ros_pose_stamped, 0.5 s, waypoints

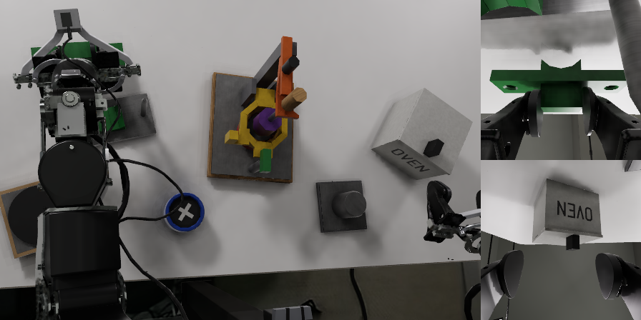R 204 -305 141, 81 -13 -57, 15 99 -1, 84. L 426 284 54, 70 13 -71, -16 99 2, 40. Camera 145 200 707, 17 -25 -95, -2 -97 25
right_pose: {position: {x: 0.2039, y: -0.3049, z: 0.1411}, orientation: {x: 0.065, y: 0.884, z: -0.038, w: 0.461}}
right_gripper: {position: 0.0838}
left_pose: {position: {x: 0.4260, y: 0.2843, z: 0.0543}, orientation: {x: -0.073, y: 0.921, z: 0.039, w: 0.381}}
left_gripper: {position: 0.0400}

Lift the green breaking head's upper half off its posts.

right_pose: {position: {x: 0.2037, y: -0.3050, z: 0.1409}, orientation: {x: 0.065, y: 0.884, z: -0.038, w: 0.461}}
left_pose: {position: {x: 0.4264, y: 0.2771, z: 0.0373}, orientation: {x: -0.068, y: 0.921, z: 0.035, w: 0.381}}
left_gripper: {position: 0.0228}
